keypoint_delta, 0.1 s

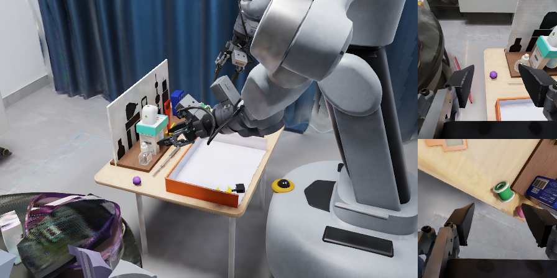R 45 624 1439, -36 93 -3, -91 -36 -21, 60. L -115 558 943, -77 48 41, 42 -8 90, 57. Camera 756, -1 51 86, 100 1 0

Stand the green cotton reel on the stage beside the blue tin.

R493510487506499527500503507 L504484487506501508500503501
